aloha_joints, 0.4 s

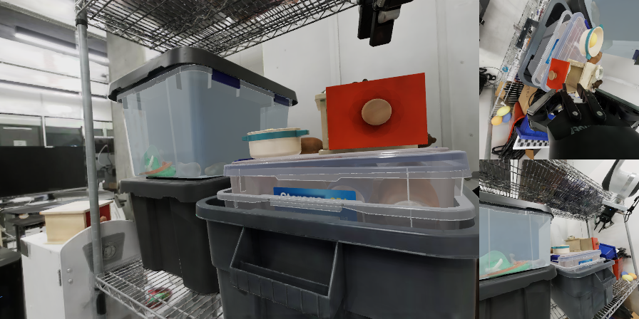R joints -27 -5 1 -118 41 132 5, 604 -190 402, 58 26 -77, 61 49 62, 32. Camera 273 -242 260, 77 64 -2, 64 -77 -6
[-0.466, -0.091, 0.014, -2.062, 0.724, 2.310, 0.081, 0.37]

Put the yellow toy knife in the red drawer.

[-0.474, -0.078, 0.019, -2.050, 0.724, 2.307, 0.080, 0.36]
